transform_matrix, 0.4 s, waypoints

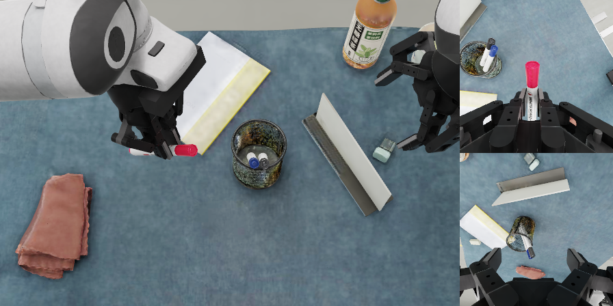R 386 -237 262, -2 46 -89, -96 -25 -10, 85. L 354 66 243, -27 -22 -94, -85 52 12, 14. Camera 20 -17 1004, 38 0 -92, -1 -100 0
right matrix: 0.266 -0.964 -0.020 0.386 -0.856 -0.246 0.455 -0.237 -0.444 -0.104 -0.890 0.262; gripper: 0.085
left matrix: -0.458 -0.847 -0.271 0.354 -0.827 0.518 -0.219 0.066 0.326 0.124 -0.937 0.243; gripper: 0.014

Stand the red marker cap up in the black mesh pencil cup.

right matrix: 0.266 -0.964 -0.021 0.386 -0.855 -0.246 0.456 -0.237 -0.444 -0.104 -0.890 0.262
left matrix: -0.472 -0.760 -0.447 0.383 -0.577 0.650 -0.495 -0.020 0.666 0.024 -0.746 0.252; gripper: 0.000
